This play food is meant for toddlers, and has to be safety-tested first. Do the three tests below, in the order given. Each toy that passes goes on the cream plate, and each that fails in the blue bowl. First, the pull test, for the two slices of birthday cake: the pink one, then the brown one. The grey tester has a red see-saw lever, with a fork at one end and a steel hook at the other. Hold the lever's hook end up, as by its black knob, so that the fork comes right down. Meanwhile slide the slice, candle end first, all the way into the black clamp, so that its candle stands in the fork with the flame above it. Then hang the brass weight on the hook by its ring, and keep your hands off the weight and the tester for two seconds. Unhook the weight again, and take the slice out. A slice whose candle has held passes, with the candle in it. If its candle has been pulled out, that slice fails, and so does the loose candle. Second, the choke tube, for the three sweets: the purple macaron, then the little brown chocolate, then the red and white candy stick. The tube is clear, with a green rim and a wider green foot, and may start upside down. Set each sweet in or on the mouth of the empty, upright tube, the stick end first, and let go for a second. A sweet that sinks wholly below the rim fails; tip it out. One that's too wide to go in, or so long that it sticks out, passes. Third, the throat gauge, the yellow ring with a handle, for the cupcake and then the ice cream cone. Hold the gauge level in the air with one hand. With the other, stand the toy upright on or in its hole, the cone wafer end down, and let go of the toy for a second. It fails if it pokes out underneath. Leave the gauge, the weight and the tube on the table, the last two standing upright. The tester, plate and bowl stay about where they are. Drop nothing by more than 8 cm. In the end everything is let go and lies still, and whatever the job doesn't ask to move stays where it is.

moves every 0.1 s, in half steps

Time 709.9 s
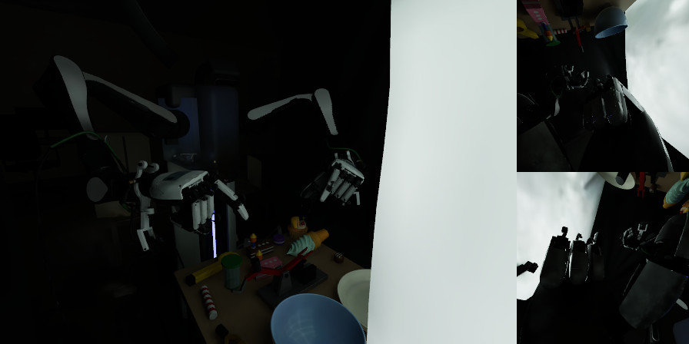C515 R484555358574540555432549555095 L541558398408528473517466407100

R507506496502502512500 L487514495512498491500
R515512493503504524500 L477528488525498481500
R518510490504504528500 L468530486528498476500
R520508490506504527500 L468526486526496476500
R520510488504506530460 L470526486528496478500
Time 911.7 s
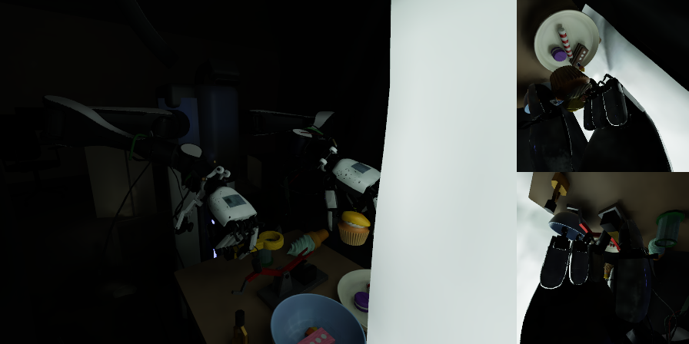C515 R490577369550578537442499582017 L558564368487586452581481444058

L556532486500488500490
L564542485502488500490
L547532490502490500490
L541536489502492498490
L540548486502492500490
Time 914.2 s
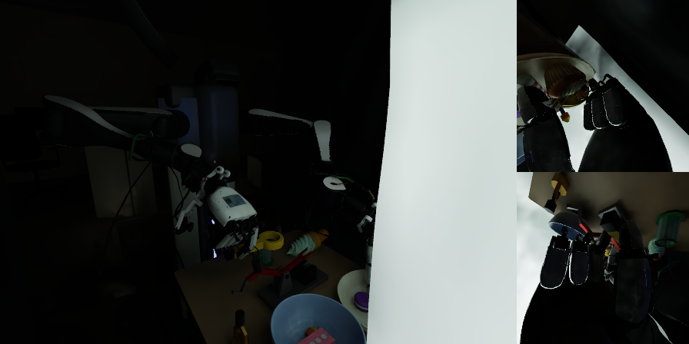C515 R490577369550578537442499582017 L581593361495587451589482459071

L500500500500500500505
L500500500500500500505
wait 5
L502472510
L502444518
L493426526500502500507
L498420541502502498506
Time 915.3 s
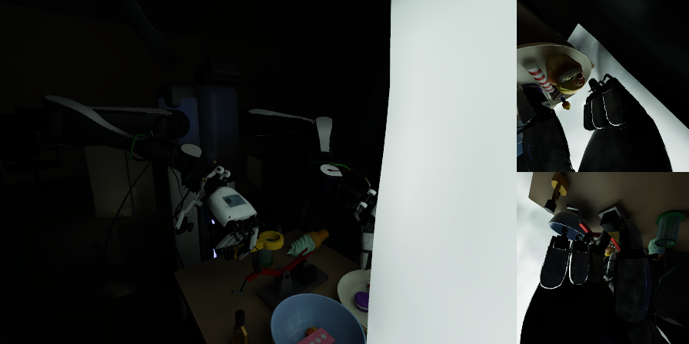C515 R490577369550578537442499582017 L578586363494588453588482456073

L483450557506506499506
L468478562510512498505
L459498566514514499505
L473500545510508500500
L473502545510510498500
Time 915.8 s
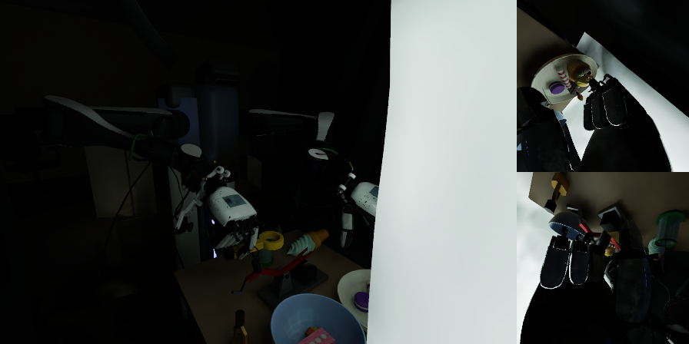C515 R490577369550578537442499582017 L571580375491591460584485447075

L466502554511514496500
L456504564514516497500
L471504545510510498500
L471504545510510498500
L464504552514512497500
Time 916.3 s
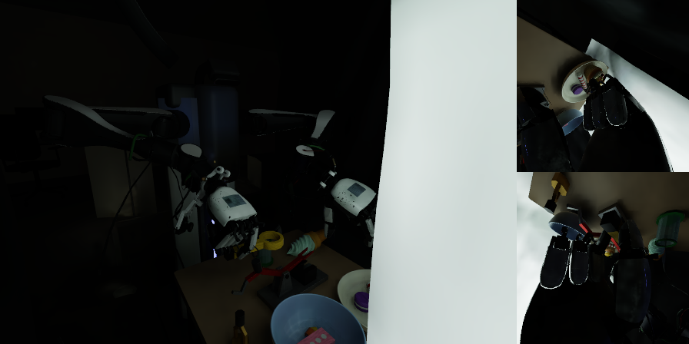C515 R490577369550578537442499582017 L562580387491595471576488436075

L454504563516514497500
L468504543510510498500
L468504543510510498500
L466504550514512497500
L460504553514514499500
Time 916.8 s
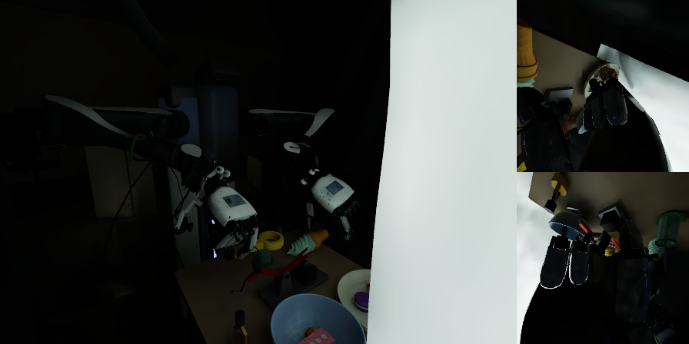C515 R490577369550578537442499582017 L552581399490598483568494427075

L464504544510512500500
L475502536508508498500
L482502530507506496500
L483502524506506499500
L486502521504504499500
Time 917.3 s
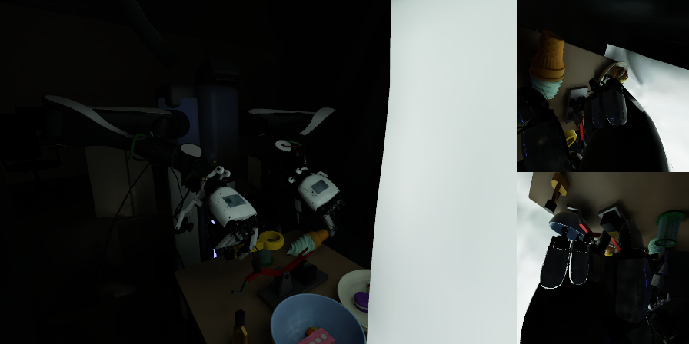C515 R490577369550578537442499582017 L546582406490599489563498422075

L490502519504504499500
L493502516
L493500514504502499500
L493500514
L493500514504502499500
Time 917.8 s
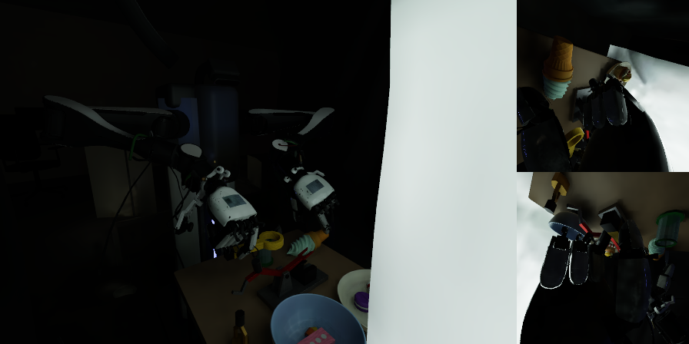C515 R490577369550578537442499582017 L544582409491599492561500421075

L496500509
L499500504
hold
hold
L500522502
L500540502
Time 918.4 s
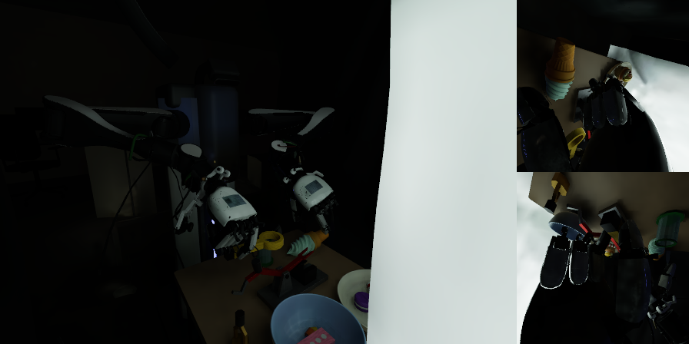C515 R490577369550578537442499582017 L544584410491599492561499421075

L501548506
L496530503
L498524500
L498524498
L498526500
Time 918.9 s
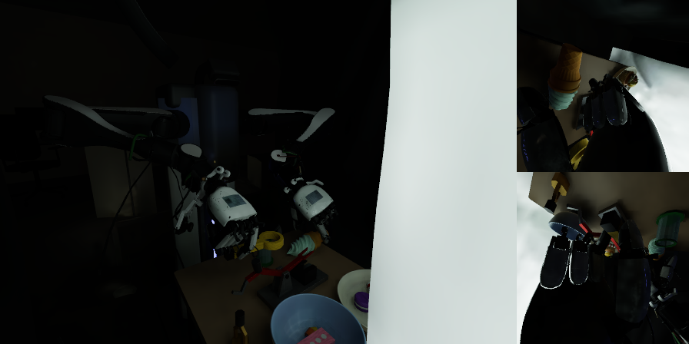C515 R490577369550578537442499582017 L545591410492599493562500421075

L496522501
L498518498
L498518498
L498518498
L498516498
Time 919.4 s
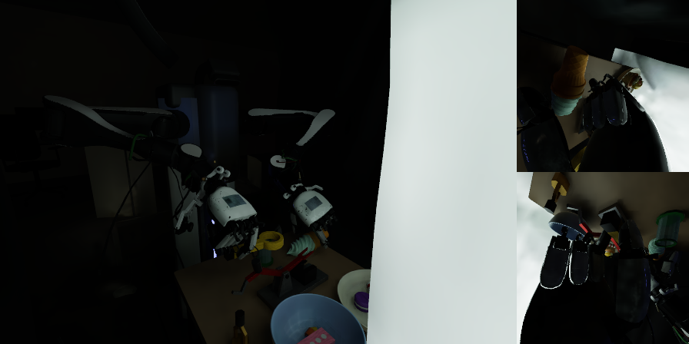C515 R490577369550578537442499582017 L544595410492599493562500421075

L498510498500502500460
L498506498500502500460
L498502500500502500460
L498502500498500500460
L500500500498500500460
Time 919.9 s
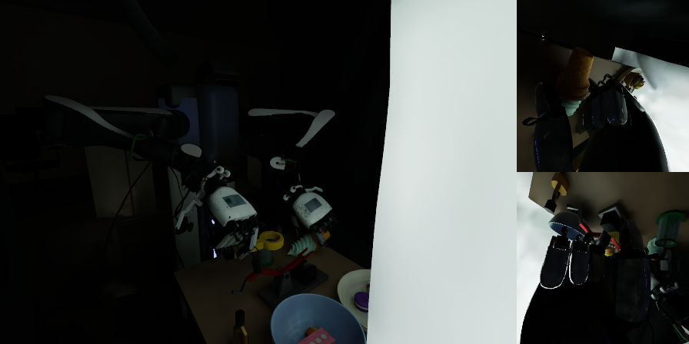C515 R490577369550578537442499582017 L544596410492599493561499421046

L500500500500500500460
L500500500500500500460
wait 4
L500470500
L498438498498500502490
L489404486488500513490
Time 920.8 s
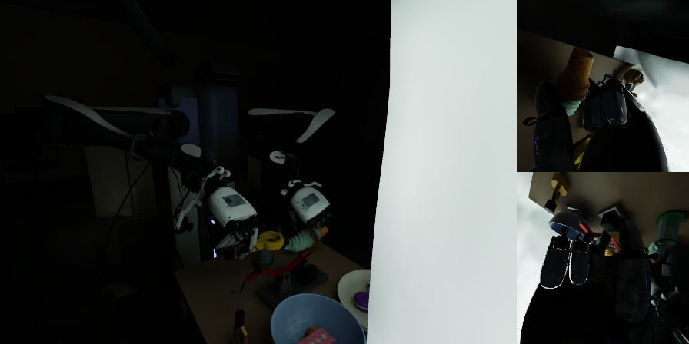C515 R490577369550578537442499582017 L542590410489599494560502420045

L490386480482498520490
L487380476476496523490
L486380474473496526490
L484392475471496528490
L484404475469496529490
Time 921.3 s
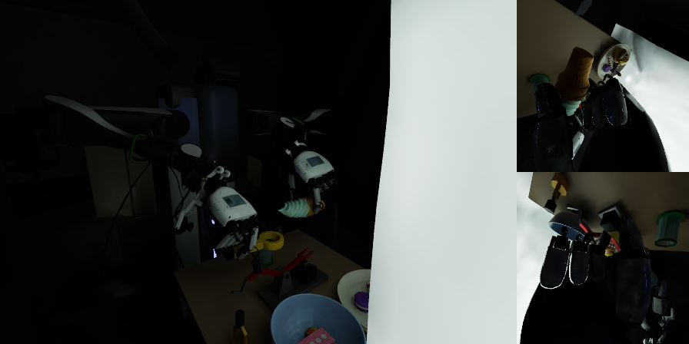C515 R490577369550578537442499582017 L537566405471593479560501420045

L484428475469496529490
L483446475471496528490
L481464479473498528490
L480474482473498528490
L482482481475500528490
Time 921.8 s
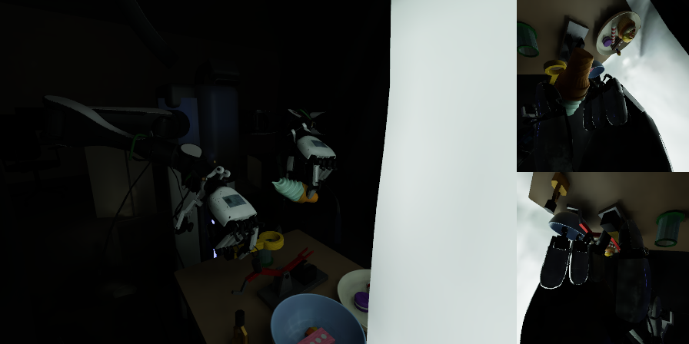C515 R490577369550578537442499582017 L530553398447572455562497421045

L482492483477500527490
L484498481479502527490
L482504483481504526490
L480506484483504526490
L485510485485504524490
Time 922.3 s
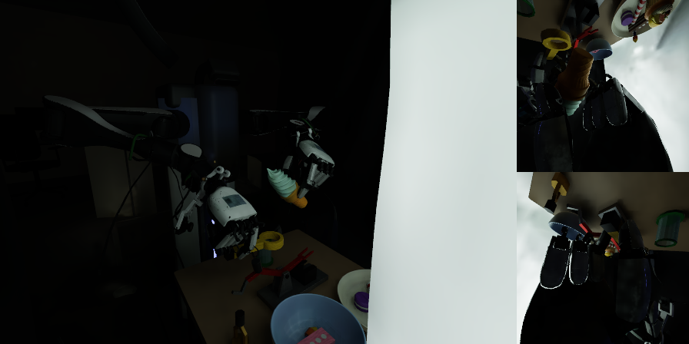C515 R490577369550578537442499582017 L523551392430545444561498421045

L484512483486502523490
L485516485490502520490
L482516483490500520490
L477516480488502521490
L474522481486502521490
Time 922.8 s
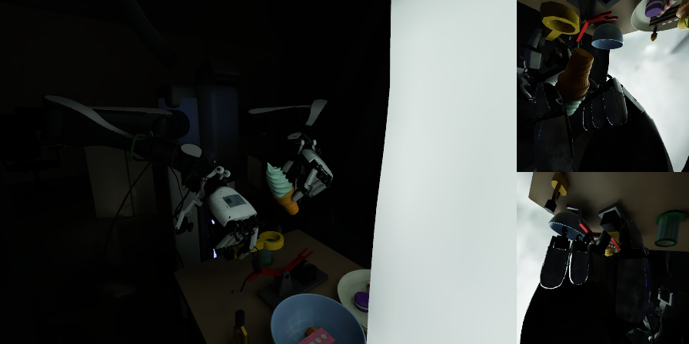C515 R490577369550578537442499582017 L519551387423519440562501421045

L475524479484500522490
L476528481484500520490
L478526484485500517490
L481524486489500515490
L488516490494500509490
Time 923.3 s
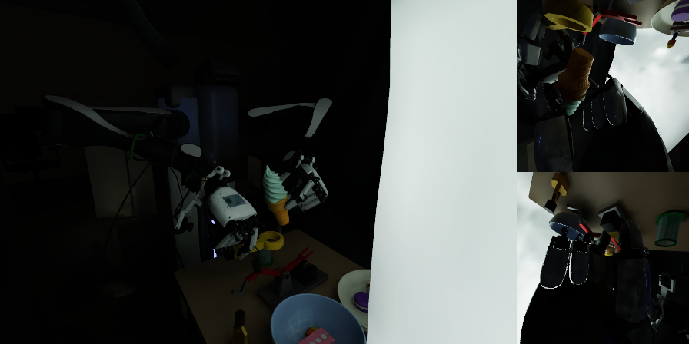C515 R490577369550578537442499582017 L515555384422499438562501422045

L488512490493502508490
L490508490490502510490
L490510490490502510490
L488514490490502510490
L488510490492500510490
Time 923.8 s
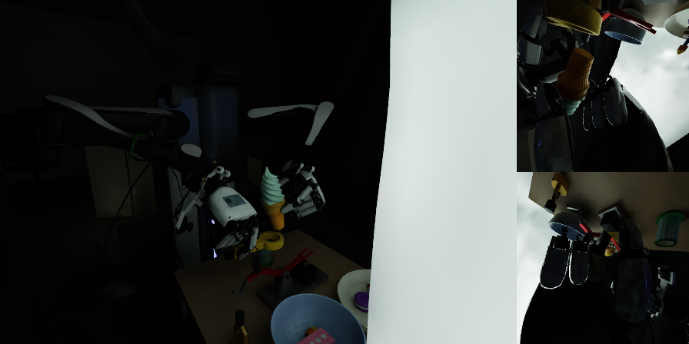C515 R490577369550578537442499582017 L513556382422486439561500421045

L492508493495500505490
L493504497
hold
hold
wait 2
L500504502496500509490
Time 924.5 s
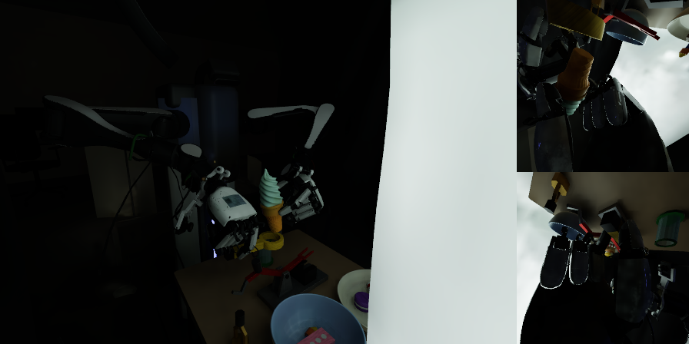C515 R490577369550578537442499582017 L512557381422483440561500421045

L499510504492500518490
L498516502495500513490
L496520503495500513490
L495516505490500519490
L496514503492498512490
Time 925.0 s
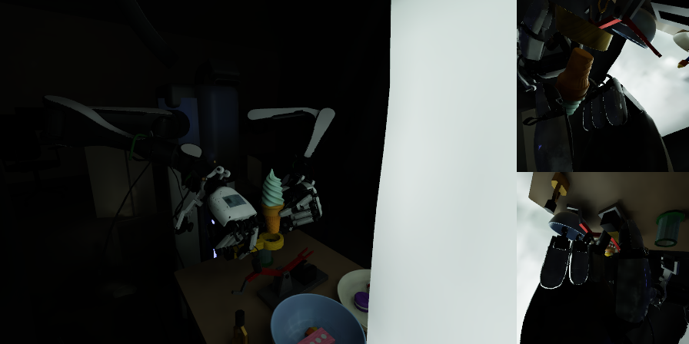C515 R490577369550578537442499582017 L512559382426467442561503421045

L496514501
L496504501
hold
hold
hold
L500510498
